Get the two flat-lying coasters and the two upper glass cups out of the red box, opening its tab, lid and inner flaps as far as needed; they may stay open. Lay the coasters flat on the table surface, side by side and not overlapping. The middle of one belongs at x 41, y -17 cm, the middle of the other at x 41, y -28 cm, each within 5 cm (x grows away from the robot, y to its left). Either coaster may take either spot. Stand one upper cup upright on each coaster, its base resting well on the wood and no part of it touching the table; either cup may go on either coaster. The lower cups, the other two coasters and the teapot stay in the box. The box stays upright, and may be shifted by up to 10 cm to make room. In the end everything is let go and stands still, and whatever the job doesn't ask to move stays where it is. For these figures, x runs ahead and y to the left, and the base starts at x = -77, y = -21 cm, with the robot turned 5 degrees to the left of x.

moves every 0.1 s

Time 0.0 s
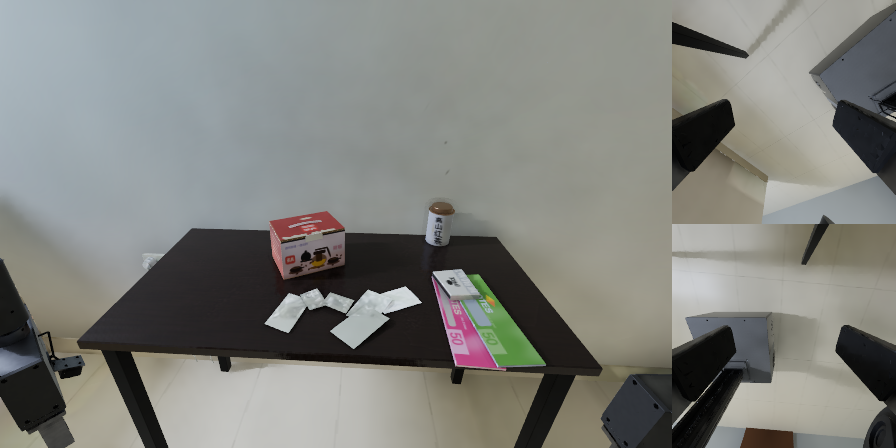C526 R602620304497600503600503499086e642594281 L397621323499600496573499432086e368591291 E500526

R500484500 L500484500 B500500497
R500470498 L501469499
R500481499 L501480499e495480505
R499497499e505492500 L501496499e492490499
R499501499e506496497
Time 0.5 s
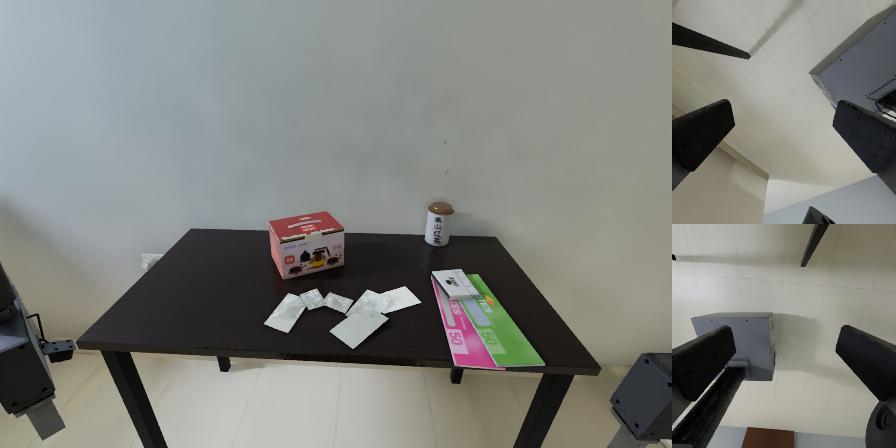C526 R602612305497600504600503499086e642588284 L397612323498600497573499432086e367585293 E500526

hold
R500502498
R500502498
hold
R500494499e500493500 L500493500e500493500
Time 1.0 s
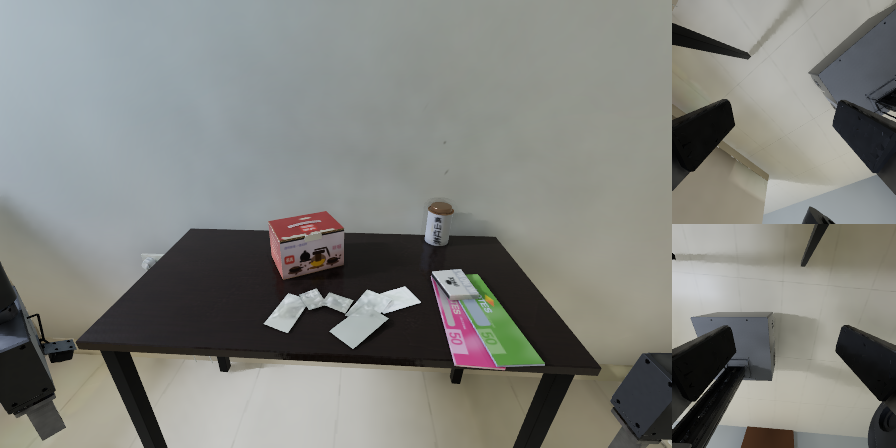C526 R602612304497600503600503499086e642587284 L397612323499600497573499432086e367584293 E500526

R500486500e500486500 L500486500e500486500
R500484500e502482497 L500484500e501484499
R499482500e500481498 L500482500e501482499
R500482500e500482499 L500482500e500482500
R500482500e500482500 L500482500e500482500
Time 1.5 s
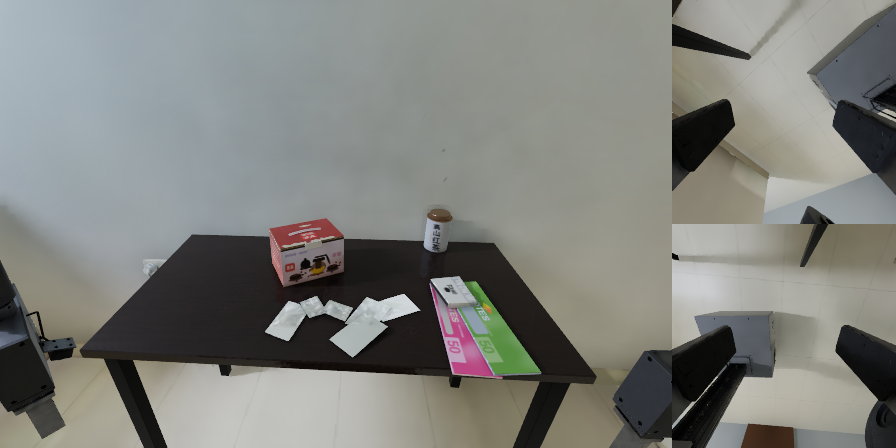C526 R601610305497600503600503499086e641586286 L396610323499600497574499432086e365583293 E500526

R500483500e502481497 L500483500e501483499
R500482499e501481498 L501482500e501481499
R500487499e500486499 L500486500e500486500
R500494500e500494500 L500494500e500494500
Re500499499 Le500499499
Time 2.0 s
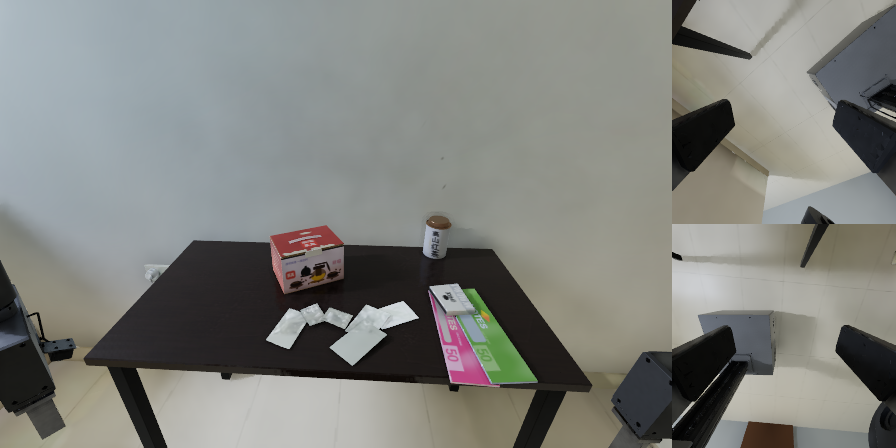C526 R599611307497600503600503500086e640586288 L394611325499600497574499433086e364583296 E500526

Re500499499 Le500499499
Re500499499 Le501499500
Re500500499 Le501500500
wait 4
B505499501
B509497501
B514496502
B517494502
B519494502
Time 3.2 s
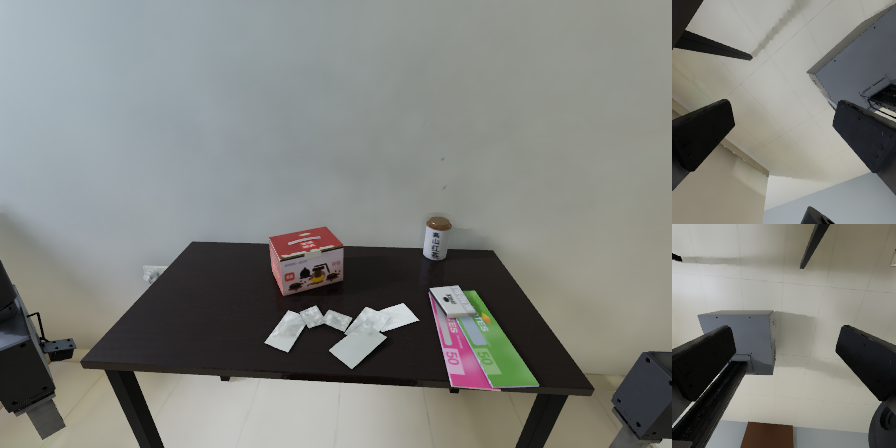C526 R599614306497600503600503498086e639589286 L395614328499600497573499431086e364586299 E500526

B519494502
B519494502
B519493502
B518493503
B518493503
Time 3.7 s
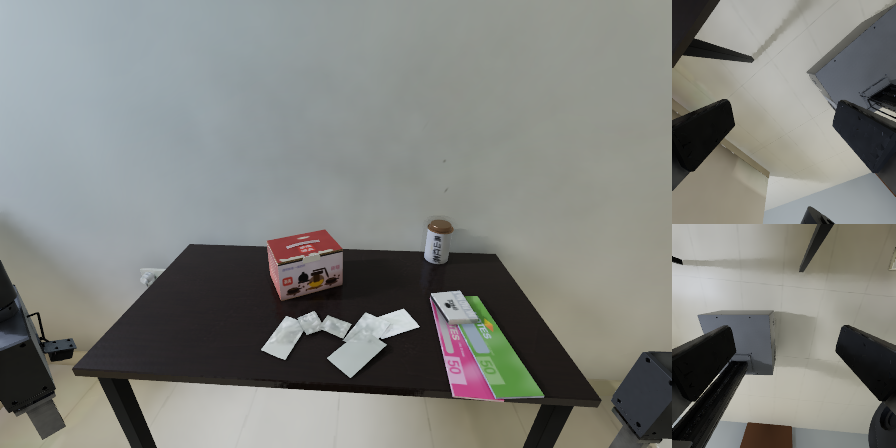C526 R601614308497600503600503500086e642589287 L397614325499600497574499433086e366586296 E500526

B518494502
B518494503
B518494502
B519493502
B519493503
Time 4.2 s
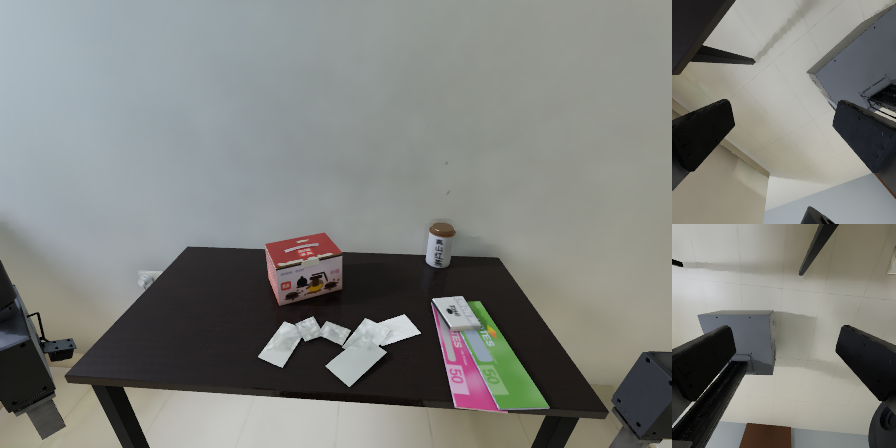C526 R600611308497600503600503499086e640586288 L395611326499600497574499432086e365583297 E500526

B519493503
B519493502
B518494502
B518494502
B518494502
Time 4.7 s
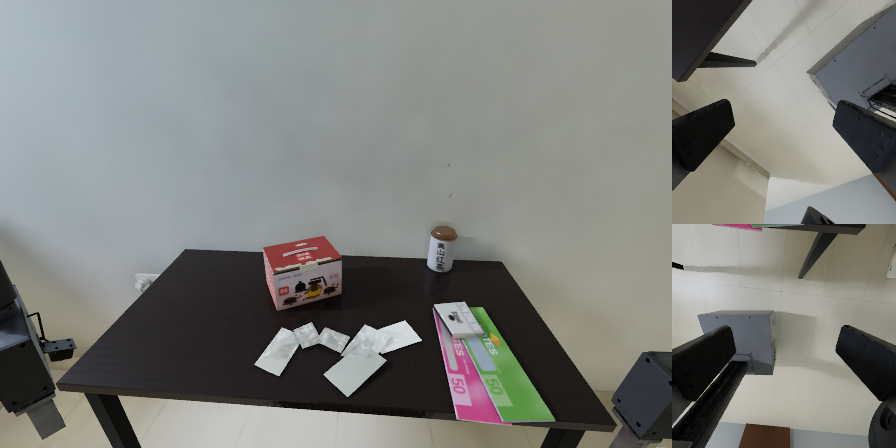C527 R596613306497600503600503499086e636588286 L391613325499600497573499432086e361585296 E500526

B518494503
B518493503
B518493503
B519493502
B519493502
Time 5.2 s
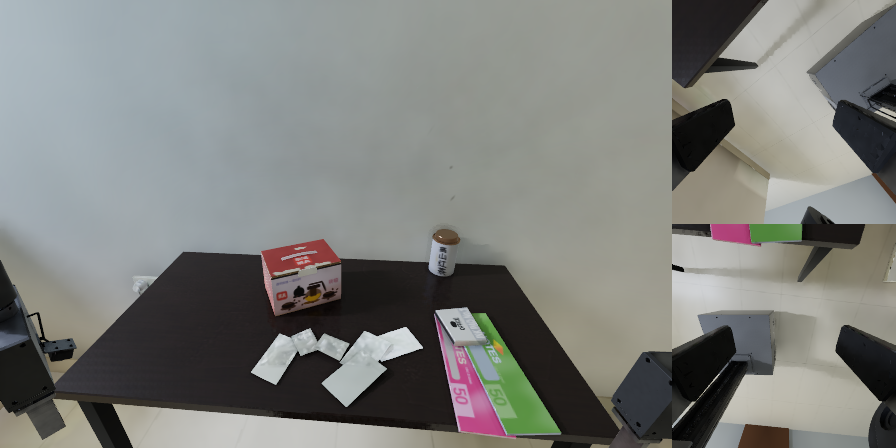C526 R598611307497600503600503499086e639586286 L394611327499600497573499432086e363583298 E500526

B519494502
B519494503
B518494503
B518493503
B518493502
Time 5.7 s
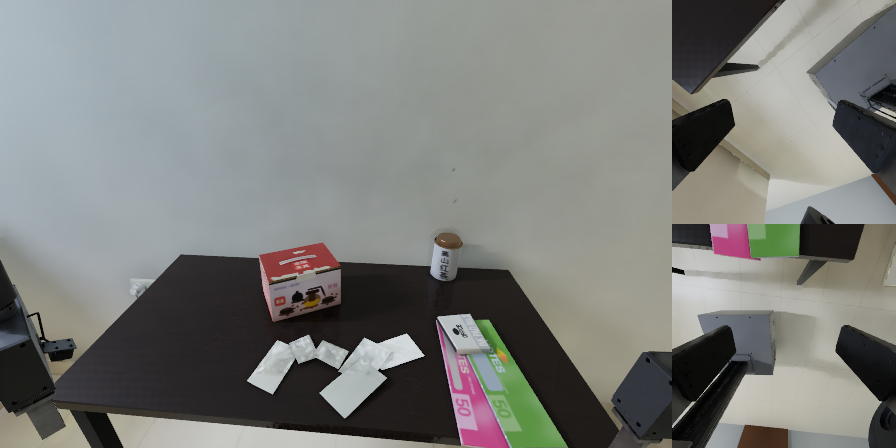C526 R599609306497600503600503500086e639584286 L394610323499600497574499433086e364582293 E500526

B518493502
B518494502
B519494503
B519494503
B519493503
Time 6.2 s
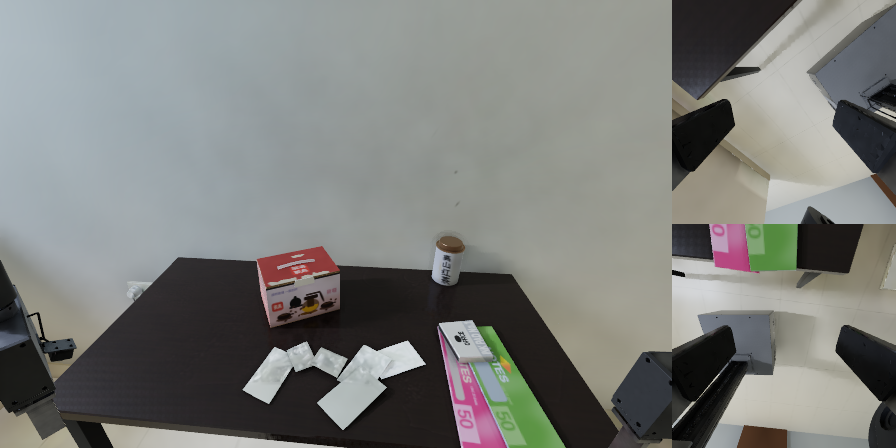C526 R599609307497600503600503500086e639584287 L394609325499600497574499433086e364581295 E500526

B518493502
B518493502
B518493502
B518494502
B518494503
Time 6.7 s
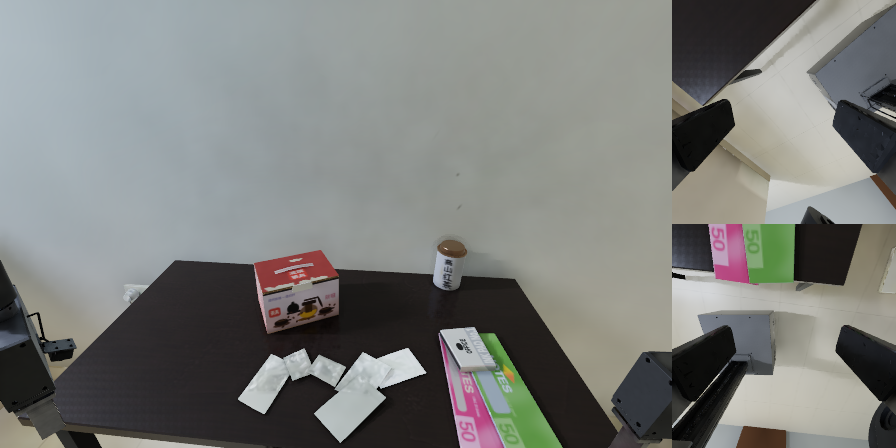C526 R597611308497600503600503500086e637586288 L392611326499600497574499432086e362583296 E500526

B519494503
B519493502
B519493502
B519493502
B518493503
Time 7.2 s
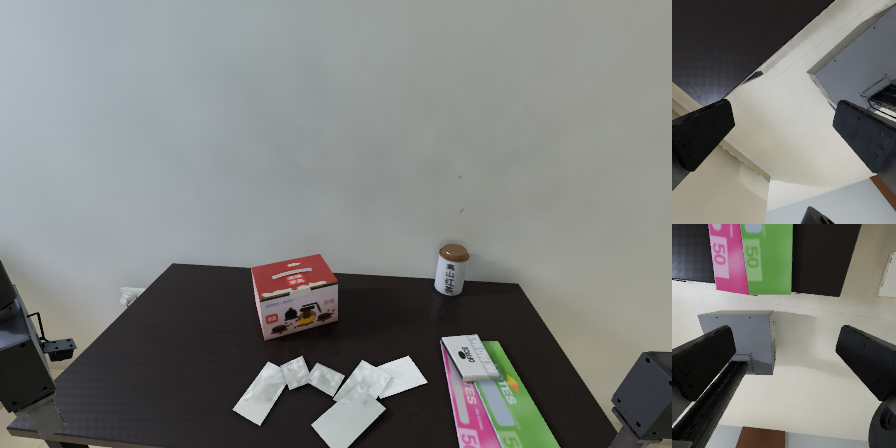C526 R600610307497600503600503500086e640585287 L395611325499600497574499432086e365583295 E500526

B518494503
B518494502
B518494502
B518494502
B518493502
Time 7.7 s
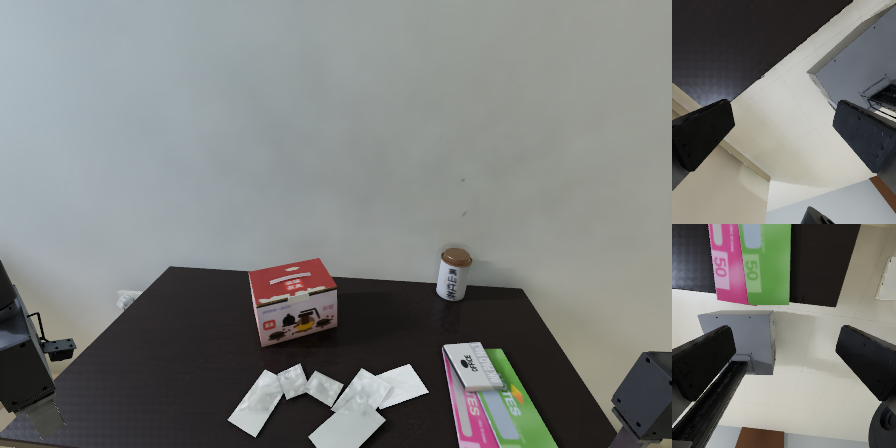C526 R599609314497600503600503500086e639584294 L394609330499600497574499433086e364581300 E500526

B518493503
B519493503
B519493503
B519494502
B518494502
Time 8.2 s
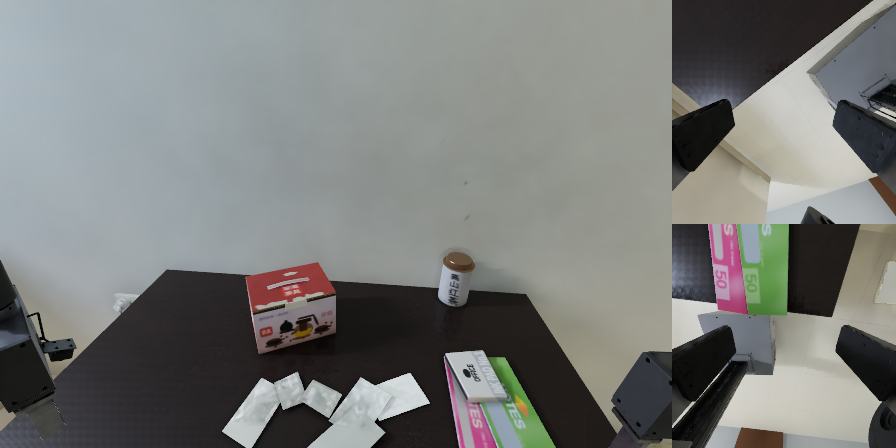C527 R596610309497600503600503499086e636585288 L391610327499600497574499432086e361582298 E500526

B518494502
B518493503
B518493503
B518493503
B518493502
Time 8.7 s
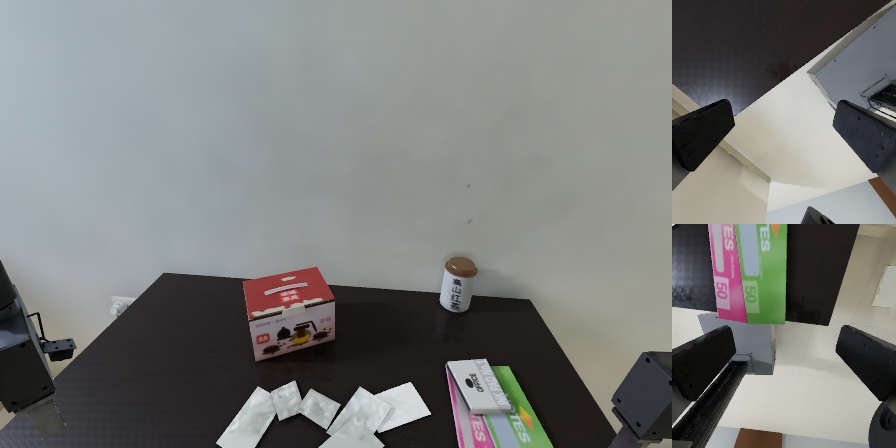C526 R601612307497600503600503500086e641587287 L396612324499600497574499433086e366584294 E500526

B518494502
B519494502
B519494502
B519493503
B519493503
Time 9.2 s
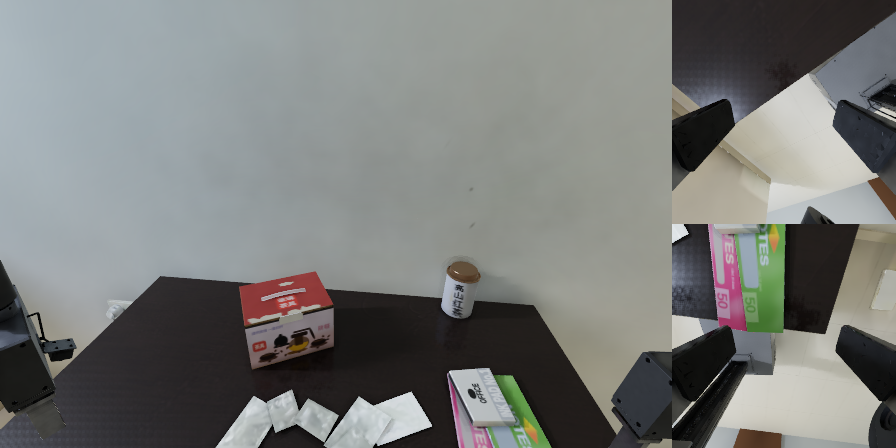C526 R598613311497600503600503500086e638588291 L393613328499600497574499433086e363585298 E500526

B518493502
B518493502
B518494502
B518494503
B518494503
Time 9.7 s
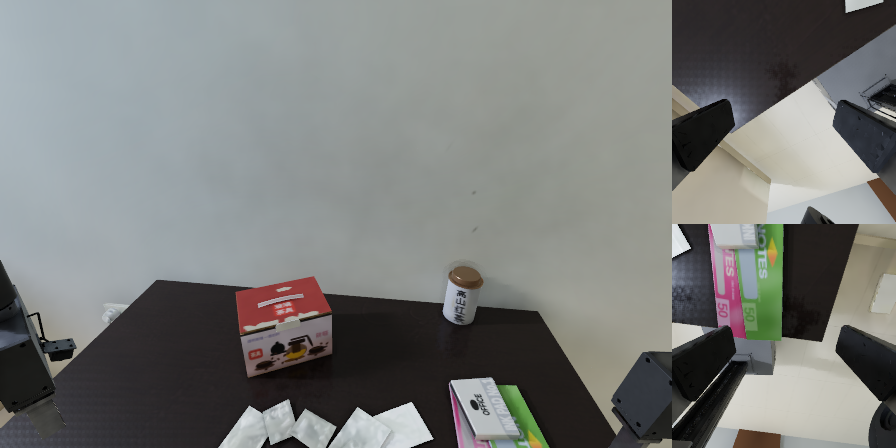C526 R599612308497600503600503500086e640587288 L394612325499600497574499433086e364584295 E500526

B518493503
B518493503
B519493502
B519493502
B519494502
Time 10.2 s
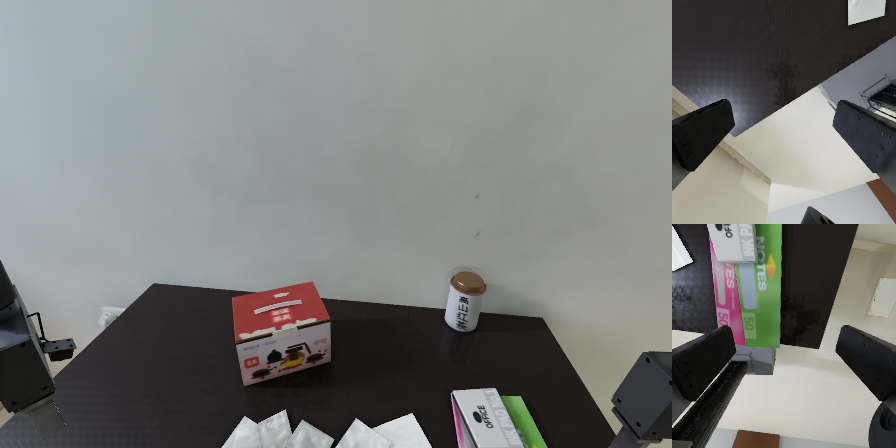C525 R599610310497600503600503500086e639585290 L394610328499600497574499433086e364582298 E500526

B518494502
B518494502
B518493503
B518493503
B518493503
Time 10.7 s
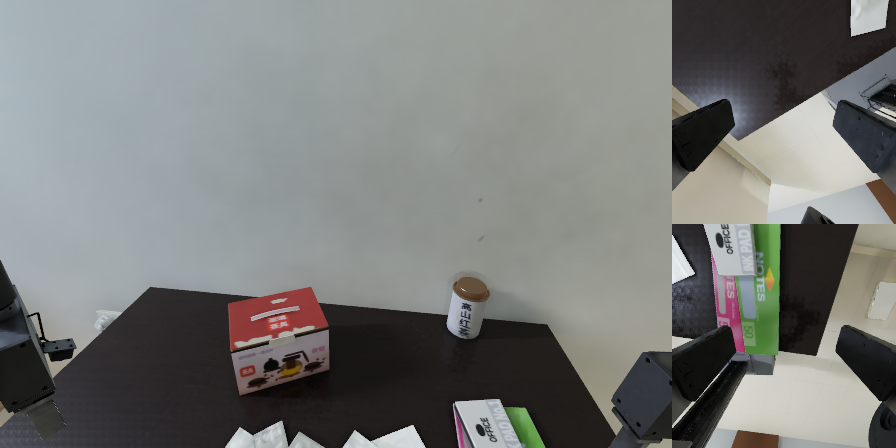C525 R600611309497600503600503500086e641586289 L395612327499600497574499433086e365584297 E500526

B519493502
B518494502
B519494502
B518494502
B518493503
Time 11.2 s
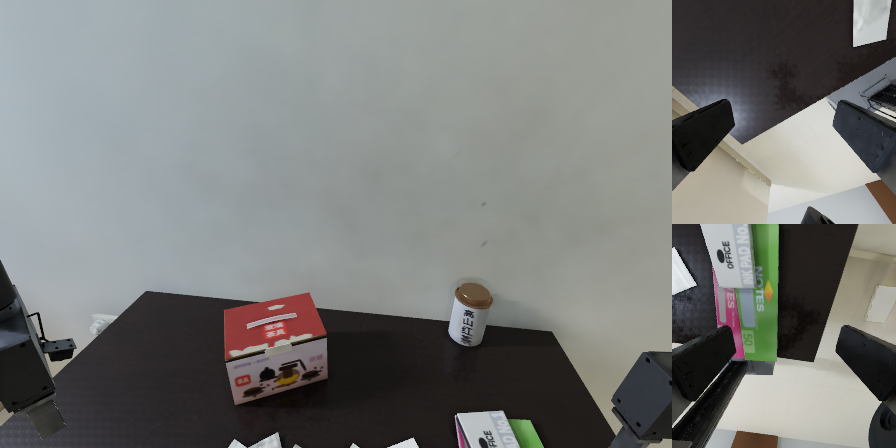C526 R599611310497600503600503501086e640586290 L394611324499600496575499434086e365583294 E500526

B518493503
B518493503
B519493502
B519494502
B519494502
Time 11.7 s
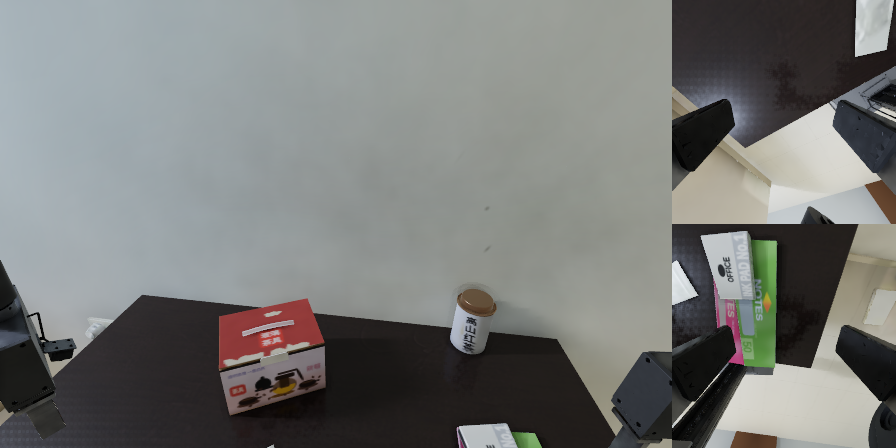C526 R600612308497600503600503500086e640587288 L395613326499600497574499433086e365585296 E500526

B518494502
B518493503
B518493503
B518493503
B518493502
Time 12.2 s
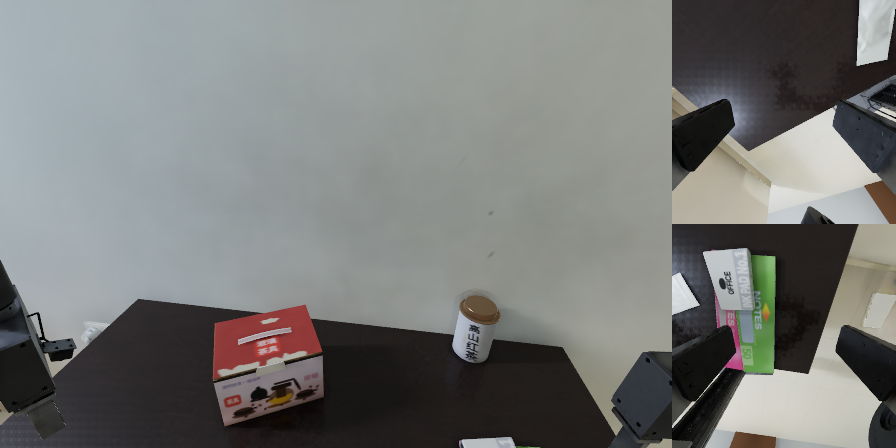C526 R600611306497600503600503500086e641586286 L395611323499600497574499433086e365583293 E500526

B518493502
B518494502
B519494502
B519494503
B519493503
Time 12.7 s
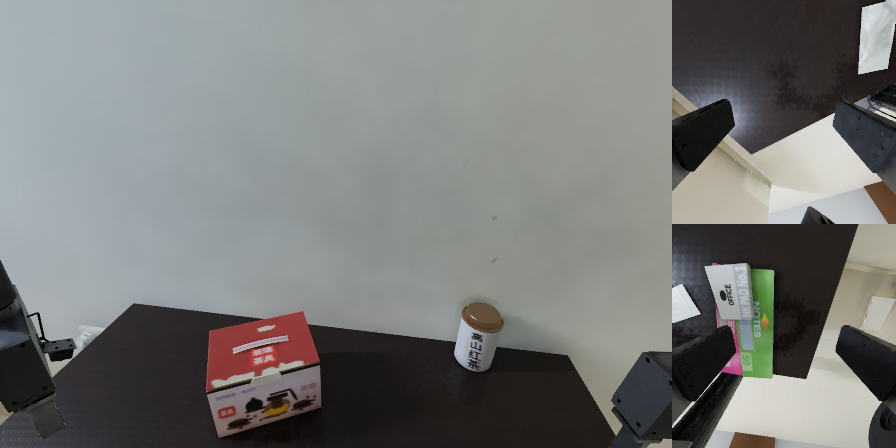C527 R600611308497600503600503500086e641586288 L395611324499600497574499433086e366583294 E500526

B518493503
B518493503
B513495502
B509496501
B505498500
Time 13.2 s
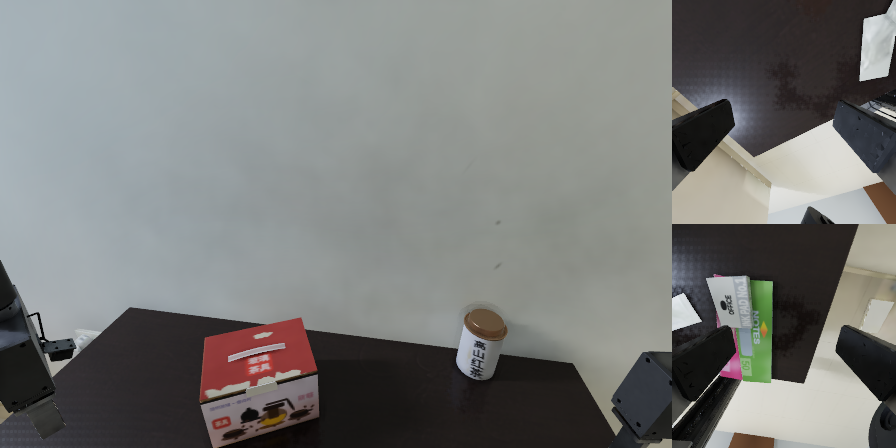C526 R599610307497600503600503498086e639585286 L394610328499600497573499431086e364582299 E500526

hold
hold
E597602
E597602
E551555
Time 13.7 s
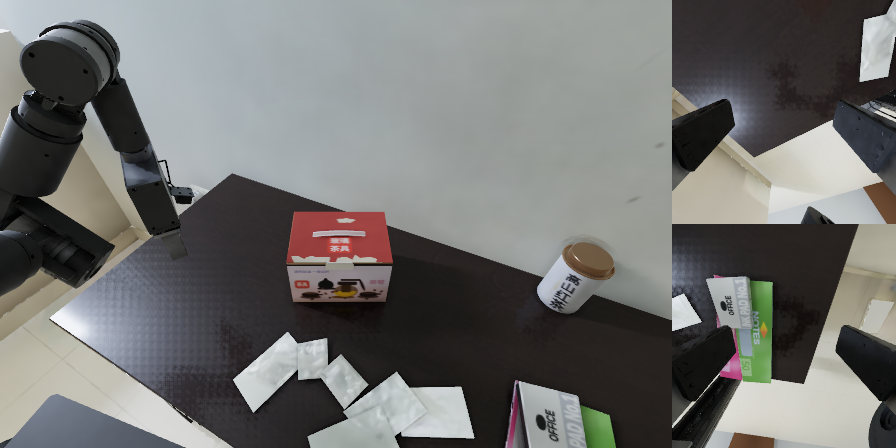C544 R615603272498600504595503470086e647578241 L424603349498600497551499414086e387575330 E518545

E511512
hold
hold
L516501506502496498500
L532503513504493496500
L545508521506488494500e511494504
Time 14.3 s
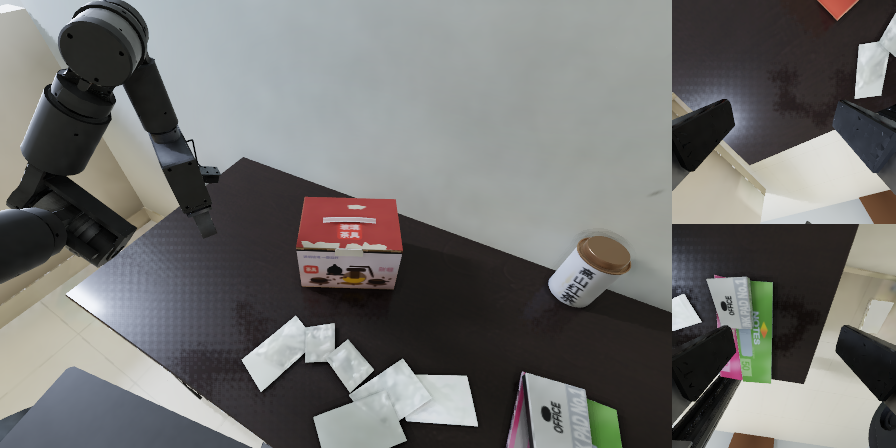C547 R619605267498600504594503467086e651580235 L441607354502600501555500417086e398578332 E519547

L553512527508483493500e515496504
L553514530509480493500
L554516531509478494500
L555510527508479496491
L557502525507479497491
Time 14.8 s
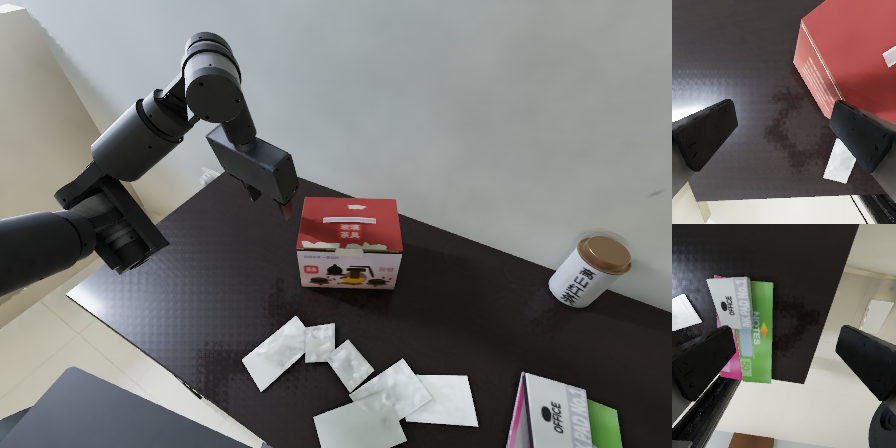C547 R619605267498600504594503467086e651580235 L467613368508598518581504442080e412578334 E519547

L559498523506480498491
L560496522507482498493
L561495520508482497500
L561496519508482496500e558478482
L551498516507484496500e549479481
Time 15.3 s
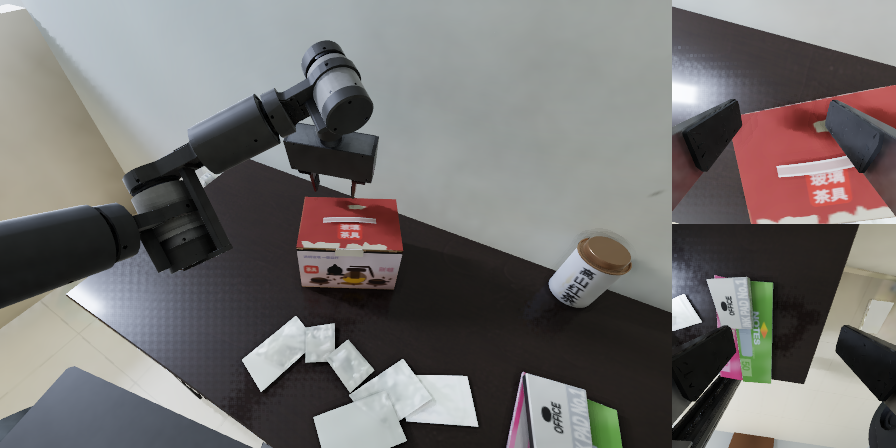C547 R619605267498600504594503467086e651580235 L502613382504594534598503480073e443568329 E519547

L542501511506486497500
L524503507505488497500
L509506501504490497500
L501504501502495498500
hold
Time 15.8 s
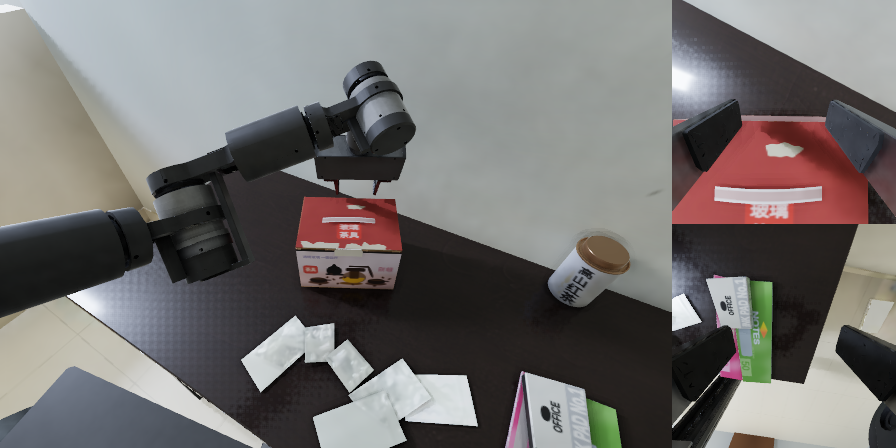C547 R619605267498600504594503467086e651580235 L511615384501591541600499498073e452565324 E519547

hold
hold
hold
L501510505
L501521509
L500521508
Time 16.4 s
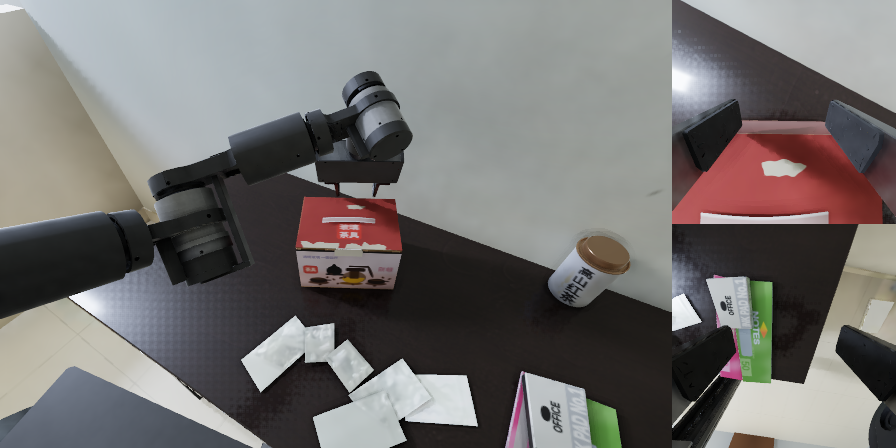C547 R619605267498600504594503467086e651580235 L511620387502591541600499498073e452567324 E519547

L500519507501500501500
L502511496501502501500
L503504485500505500500
L503502481500507500500
L503501478499508500500
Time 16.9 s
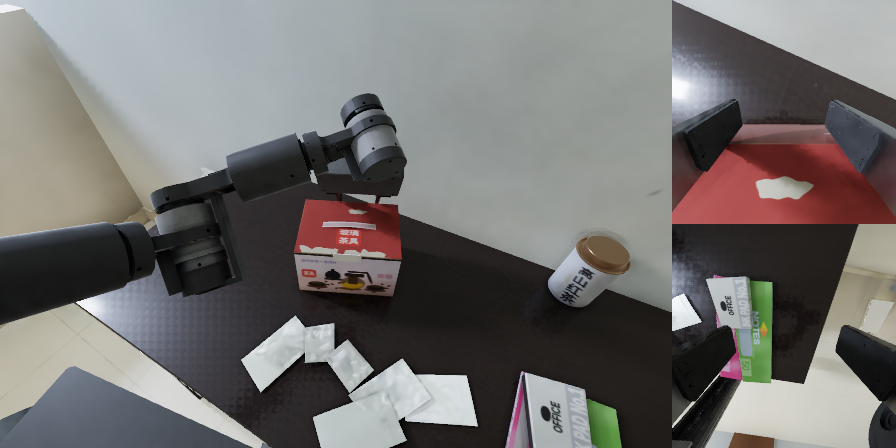C547 R619605267498600504594503467086e651580235 L513623382505590543600499490072e450573324 E519547

L503501478499509501500
L504501479500509501500
L502501487500505500500
L499502496
hold
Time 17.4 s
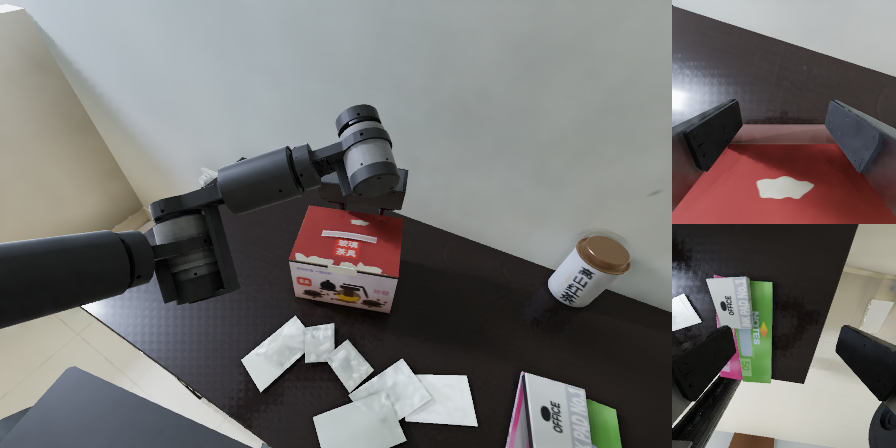C547 R619605267498600504594503467086e651580235 L514623376509590542598499481072e447578324 E519547

hold
hold
L499489497498503499500
L498479494497505498500
L494481493498509497500
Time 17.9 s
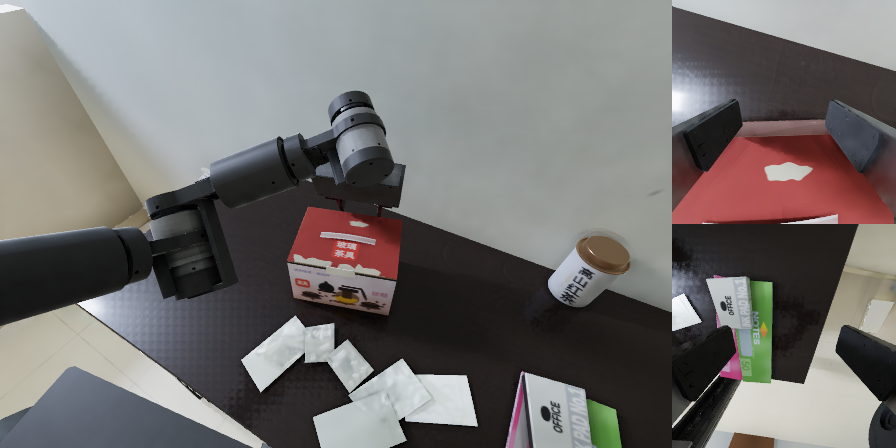C547 R619605267498600504594503467086e651580235 L513620374511591539597498477072e446577325 E519547

L493483493498512495500
L482487490498518494500
L472489486498524494500
L466493485499525494491
L464494484500527492491
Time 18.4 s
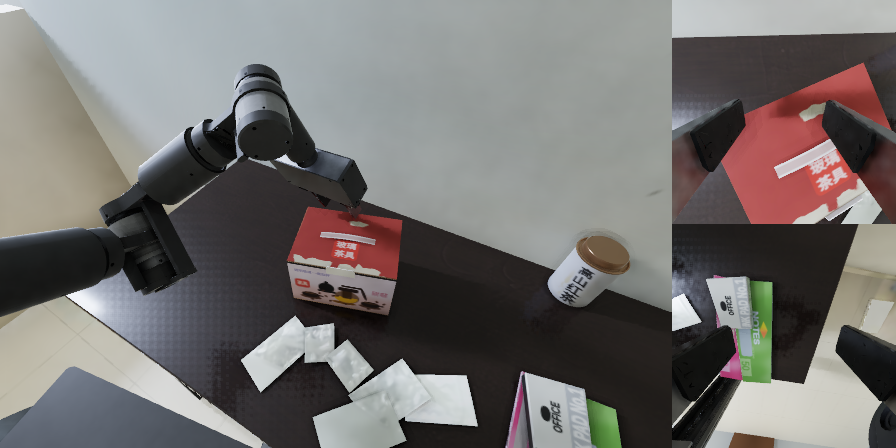C547 R619605267498600504594503467086e651580235 L503613367534590528580488441067e425584330 E519547

L464497484501526491474
L464499484502525490476
L465503483502524488466
L466505482503523487471
L467509482505522486482
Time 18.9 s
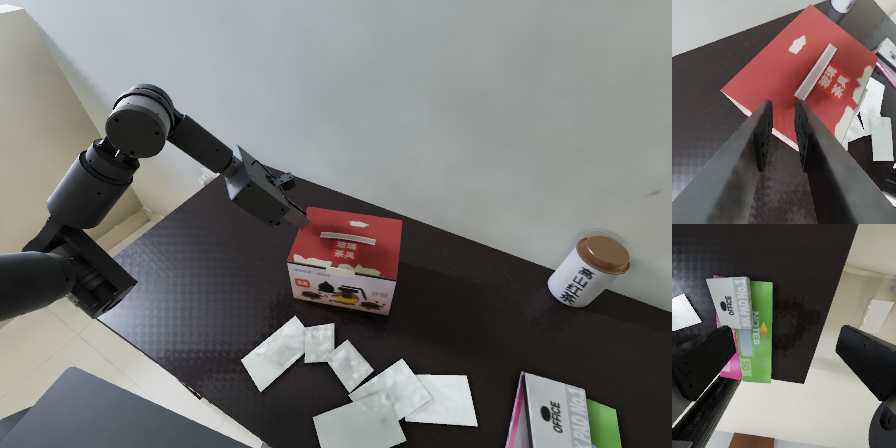C547 R619605267498600504594503467086e651580235 L482613357563577506533480408012e393597322 E519547

L469511482505521485489
L470514483506519484494
L473515483507519483500
L481514486507517485500
L488511489507514486500
